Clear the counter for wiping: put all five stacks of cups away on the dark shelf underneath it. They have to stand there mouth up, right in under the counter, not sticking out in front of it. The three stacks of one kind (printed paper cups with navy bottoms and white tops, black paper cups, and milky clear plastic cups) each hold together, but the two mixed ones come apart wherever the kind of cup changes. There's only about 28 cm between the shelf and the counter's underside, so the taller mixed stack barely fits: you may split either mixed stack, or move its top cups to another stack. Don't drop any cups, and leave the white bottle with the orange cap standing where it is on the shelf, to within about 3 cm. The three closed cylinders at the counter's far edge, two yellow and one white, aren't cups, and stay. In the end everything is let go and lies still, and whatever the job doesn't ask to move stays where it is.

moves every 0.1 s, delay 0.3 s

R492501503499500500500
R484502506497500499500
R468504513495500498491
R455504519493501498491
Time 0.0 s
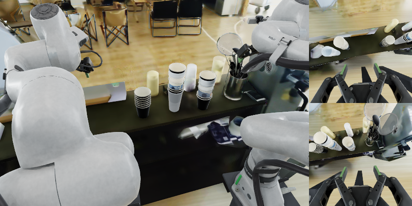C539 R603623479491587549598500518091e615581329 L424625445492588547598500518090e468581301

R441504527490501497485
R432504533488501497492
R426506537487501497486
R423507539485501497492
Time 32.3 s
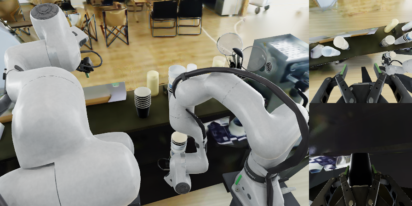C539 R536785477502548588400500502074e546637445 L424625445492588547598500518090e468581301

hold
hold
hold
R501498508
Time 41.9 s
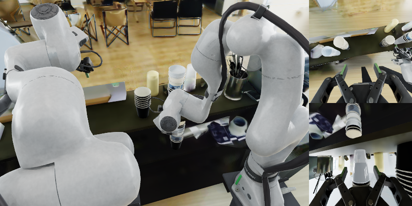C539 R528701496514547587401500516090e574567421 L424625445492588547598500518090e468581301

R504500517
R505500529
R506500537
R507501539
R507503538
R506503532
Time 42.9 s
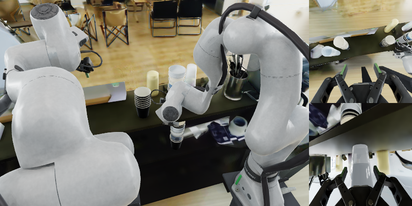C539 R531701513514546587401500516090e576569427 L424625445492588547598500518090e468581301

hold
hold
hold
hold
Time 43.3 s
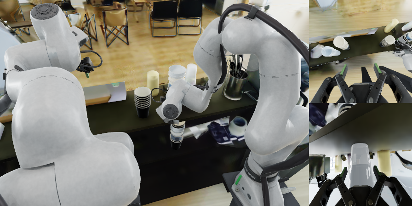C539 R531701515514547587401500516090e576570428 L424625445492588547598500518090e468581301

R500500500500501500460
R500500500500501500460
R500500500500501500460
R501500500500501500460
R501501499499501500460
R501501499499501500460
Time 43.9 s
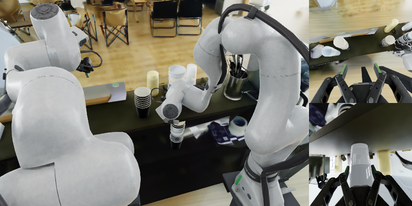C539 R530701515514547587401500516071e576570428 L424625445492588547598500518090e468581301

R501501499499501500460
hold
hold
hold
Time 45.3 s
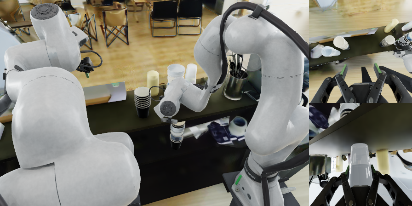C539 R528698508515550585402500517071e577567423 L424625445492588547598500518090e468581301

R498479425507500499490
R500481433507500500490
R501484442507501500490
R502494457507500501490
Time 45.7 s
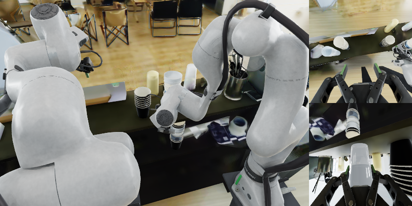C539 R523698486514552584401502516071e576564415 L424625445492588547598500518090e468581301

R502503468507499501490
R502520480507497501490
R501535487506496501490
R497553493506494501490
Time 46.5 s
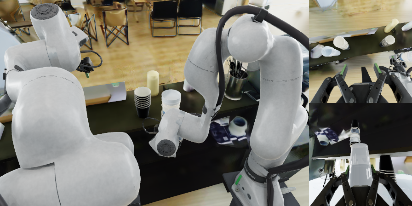C539 R522712465509551586400503509071e565571415 L424625445492588547598500518090e468581301

R484578500505492503490
R483577499505492504490
R483576499505491504490
R483575499505491504490
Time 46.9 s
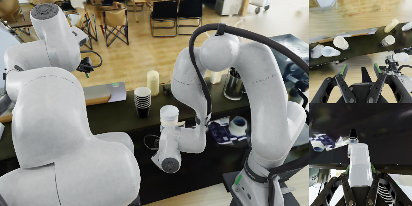C539 R520735463503551586400503501071e551588425 L424625445492588547598500518090e468581301

R482575499505491504490
R482569499505491504490
R483564498505492505490
R484550502505493505490
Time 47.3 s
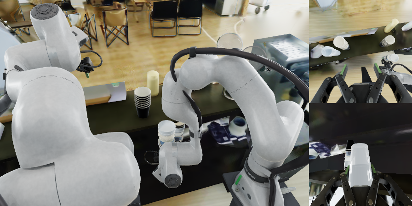C539 R518759462496551586400504493071e540609429 L424625445492588547598500518090e468581301

R484539505505493505490
R484524516504495505490
R484512524504496506490
R485503527503498506490
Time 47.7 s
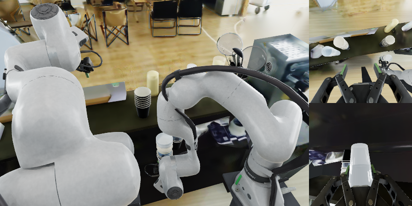C539 R516777461491550586401505487071e534626429 L424625445492588547598500518090e468581301

R487498525502498505490
R489497515501499505490
R492497507500498504490
R494498501500498503490
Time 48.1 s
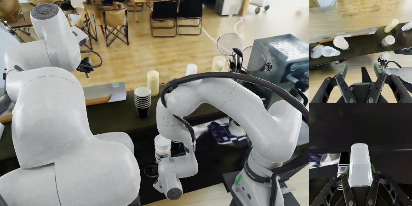C539 R514781469489547587401504485071e534632430 L424625445492588547598500518090e468581301

R495498499500498503490
R495498499500498503490
R494498499500498503490
R494497499500498503490
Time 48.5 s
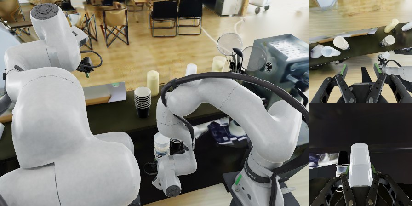C539 R513781471489547587401503485071e534632430 L424625445492588547598500518090e468581301

R494497499500498503490
R494497499500498503490
R494497499500498503490
R494497499500498503490
R496497499500499503490
R498497499
R499497499
R500497500
R500497500
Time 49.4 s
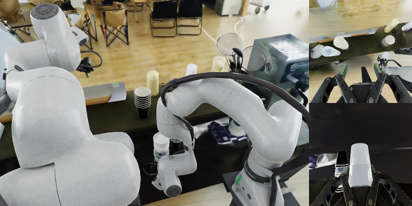C539 R512781471486547587401502484071e534632430 L424625445492588547598500518090e468581301

R500497500
R500497500
R500497499
R500497499
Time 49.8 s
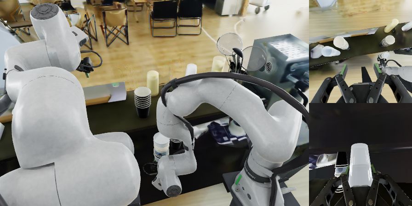C539 R512781471486547587401501484071e534632430 L424625445492588547598500518090e468581301

R500497499
R500497499
R499497507
R498497515
R497497525
R496498533
R495499537
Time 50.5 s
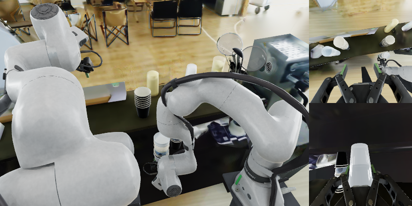C539 R511781471486547587401500484071e535632431 L424625445492588547598500518090e468581301

R494500538
R493501537
R492501536499499497490
R492502536499498497490
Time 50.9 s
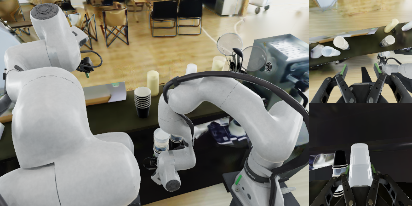C539 R510780481486546588401498485071e537632434 L424625445492588547598500518090e468581301

R492503535499498497490
R493505535499498497490
R493506535499499497490
R493509530499499497490
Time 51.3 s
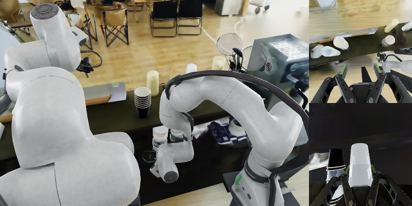C539 R508780492486546588401498485071e539632437 L424625445492588547598500518090e468581301

R494511525499499497490
R494514519499498497490
R495515516499498497490
R496514510499498497490
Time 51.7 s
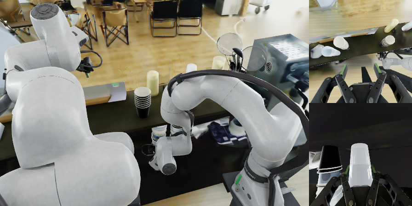C539 R507779502486546588401498486071e541633440 L424625445492588547598500518090e468581301

R496512506500498497490
R497510503500498497490
R497508501500498497490
R497507501500498498490
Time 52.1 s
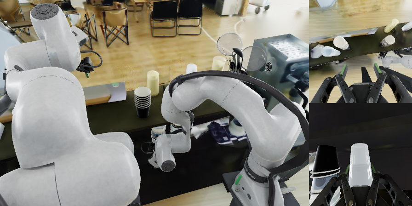C539 R507781505486546588401498485071e542635441 L424625445492588547598500518090e468581301

R497506501500498498490
R497506502500498498490
R497505502
R497506502
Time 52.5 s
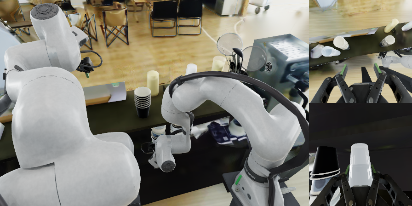C539 R506782505486546587401498485071e542636441 L424625445492588547598500518090e468581301

R497506501
R498506501
R498506501
R498506501
R497506501
R497506501
R498505501
R498504501
R498504501
R497504501
R497504501
R497504501
R498504500
R498504500499499497490
R498503500
R498502500
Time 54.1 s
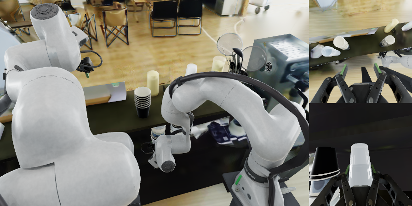C539 R506782505486546587401499485071e542637441 L424625445492588547598500518090e468581301

R499502500
R500502500
R500502500
R500502499
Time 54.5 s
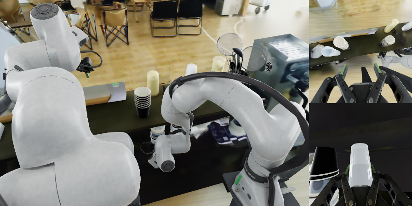C539 R506783506486547587401500484071e542637441 L424625445492588547598500518090e468581301

R500502499
R501502499
R501502499
R501502499
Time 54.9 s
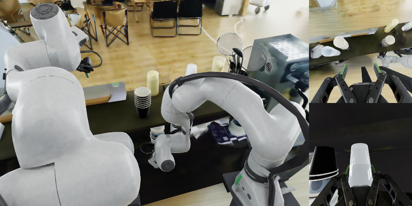C539 R506783506486547587401500484071e542637441 L424625445492588547598500518090e468581301

R501502499
R501502499500500500520
R501502499500500500520
R501502499500500500520
R501501499500501500513
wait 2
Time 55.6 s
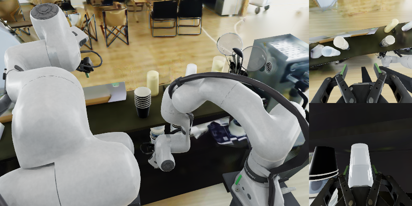C539 R506783506486547587401501483087e542637441 L424625445492588547598500518090e468581301

hold
hold
hold
hold
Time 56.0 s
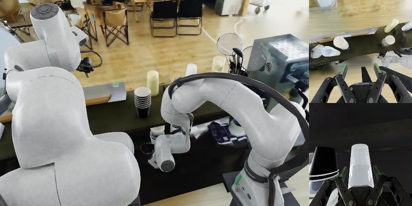C539 R506783506486547587401501484091e541637441 L424625445492588547598500518090e468581301

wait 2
R501499492
R502498484
R505496468
R507494455
R509485442
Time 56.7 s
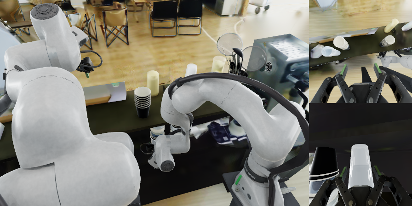C539 R506783505486548587401501484091e541637440 L424625445492588547598500518090e468581301

R509476434502500502500
R506463438502500503500
R504452444502499503500
R500438457502499503500
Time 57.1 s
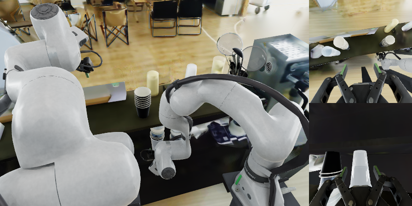C539 R508785490487549586401503484091e538635435 L424625445492588547598500518090e468581301

R497428467502499503500
R493416479501499503500
R490409486501498502500
R489404491501498502500
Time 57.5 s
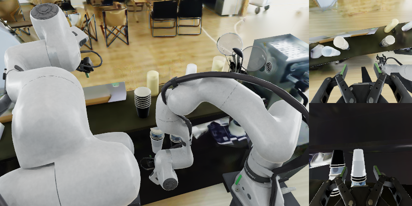C539 R507776475486548586402502483091e535626429 L424625445492588547598500518090e468581301

R489403492501497500500
R490405491500497500500
R490407491499496500500
R491409491499496500500
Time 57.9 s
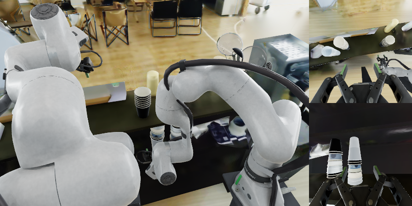C539 R501754472484547587402500482091e538607425 L424625445492588547598500518090e468581301

R492410492500497499500
R495418495500497499500
R496427498
R498442507
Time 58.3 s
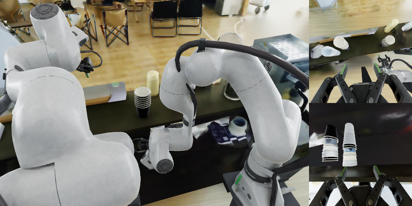C539 R495730470482547586402500479091e546588419 L424625445492588547598500518090e468581301

R499455514
R500470525
R499481533
R499489533
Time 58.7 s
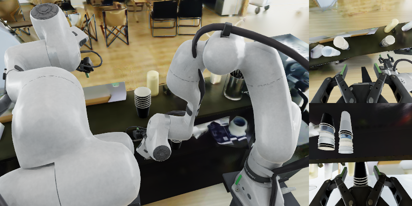C539 R490713472480547586403499478091e555577415 L424625445492588547598500518090e468581301

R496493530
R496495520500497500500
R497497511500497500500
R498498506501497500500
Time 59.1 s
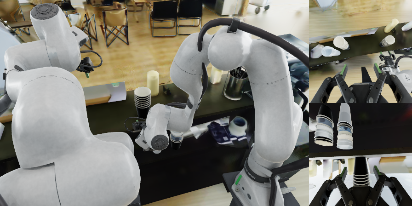C539 R490709480482547586402500479091e558575416 L424625445492588547598500518090e468581301

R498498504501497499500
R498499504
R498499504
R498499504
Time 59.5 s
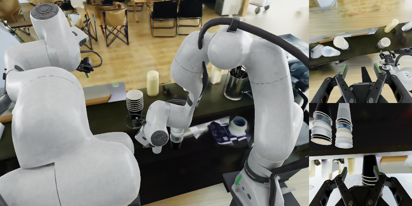C539 R490709482481547586402500479091e559575417 L424625445492588547598500518090e468581301

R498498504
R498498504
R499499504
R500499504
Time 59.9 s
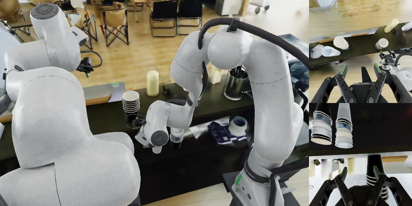C539 R490709482481547586402500478091e559575417 L424625445492588547598500518090e468581301

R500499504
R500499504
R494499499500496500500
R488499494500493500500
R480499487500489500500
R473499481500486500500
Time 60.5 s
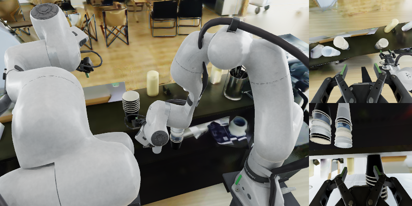C539 R489709482480547586403500477091e559575417 L424625445492588547598500518090e468581301

R471499484500486501500
R471499488500487501500
R475499502500492501500
R477500513500495501500
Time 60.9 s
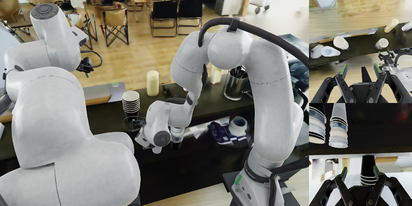C539 R483709478470548583406501465091e559575417 L424625445492588547598500518090e468581301

R480501524
R482502531
R484503533
R485504532
